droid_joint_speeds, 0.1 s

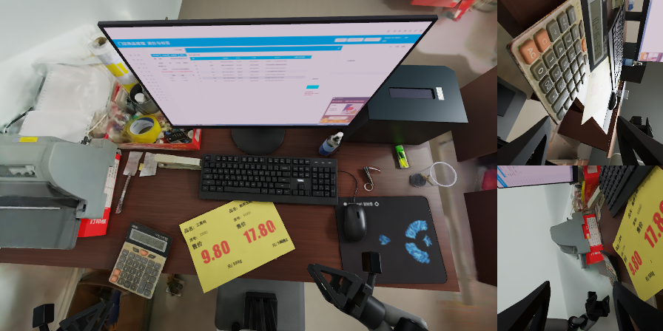R joints -30 96 -101 -132 111 -3 -48, 180 -91 160, 56 82 -14, -20 -3 -98, 54. L joints -25 94 -112 -74 127 2 -92, 48 429 74, 72 -58 -39, 30 -24 92, 56. Camera 280 48 650, 27 4 -96, 4 -100 -3

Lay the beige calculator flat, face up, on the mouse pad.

[0.00, 0.00, 0.00, 0.00, 0.00, 0.00, 0.00, 0.40, 0.31, -0.35, 0.14, 0.27, 0.22, -0.07, -0.03, 0.38]
